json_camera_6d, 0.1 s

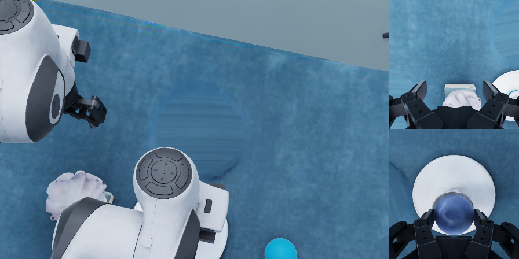R -36 170 886, 0 36 93, -20 91 -35, 58. L -228 -19 873, 0 37 93, 98 17 -6, 84. Camera 1003, 0 -37 -93
{"right": {"position": [-0.036, 0.170, 0.886], "rotation": [0.979, 0.190, -0.077, -0.205, 0.914, -0.351], "gripper": 0.058}, "left": {"position": [-0.228, -0.019, 0.873], "rotation": [0.183, -0.914, 0.361, 0.983, 0.171, -0.065], "gripper": 0.084}}

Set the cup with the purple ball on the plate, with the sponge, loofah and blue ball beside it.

{"right": {"position": [-0.035, 0.170, 0.895], "rotation": [0.983, 0.171, -0.068, -0.184, 0.916, -0.356], "gripper": 0.018}, "left": {"position": [-0.228, -0.019, 0.873], "rotation": [0.183, -0.914, 0.362, 0.983, 0.171, -0.065], "gripper": 0.085}}
